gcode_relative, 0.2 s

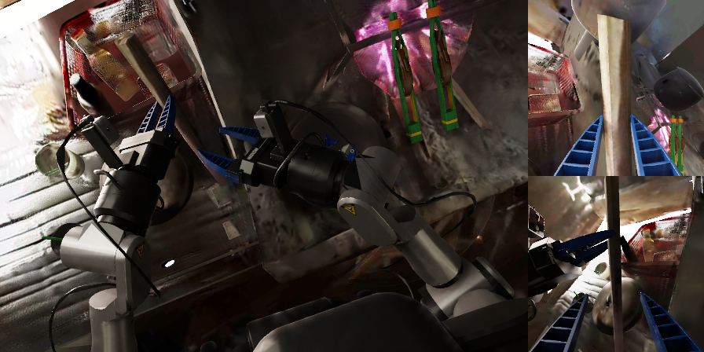R 424 20 209, 62 72 -31, 54 -68 -50, 66. L 513 85 232, 83 -51 -23, -25 -70 67, 33. Camera 183 9 1001, 19 -7 -98, -32 -95 0

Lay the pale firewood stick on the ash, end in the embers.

T1 G91 G1 X13.5 Y14.6 Z-7.3 A0.0 B0.0 C0.0 S67.5
T2 G91 G1 X0.0 Y0.0 Z0.0 A0.0 B0.0 C0.0 S0.0
